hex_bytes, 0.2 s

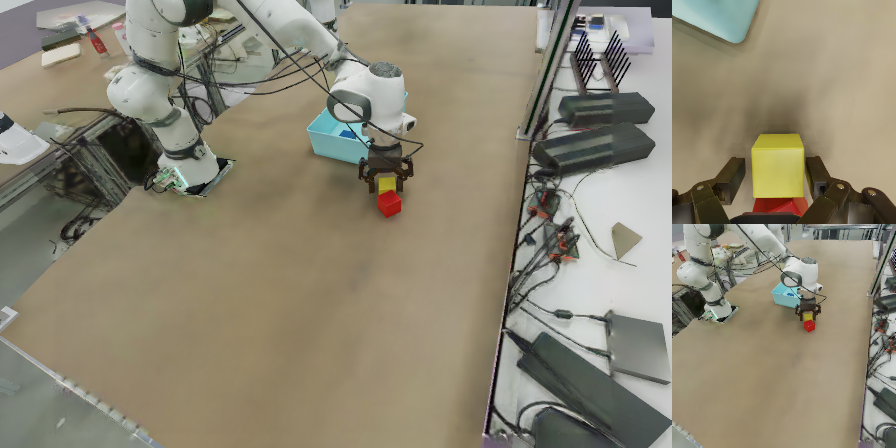R 67 708 743, 0 100 0, 100 0 -4, 63. Camera 734, -9 75 66, 99 11 0

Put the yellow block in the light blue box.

7F9802805800800800A87
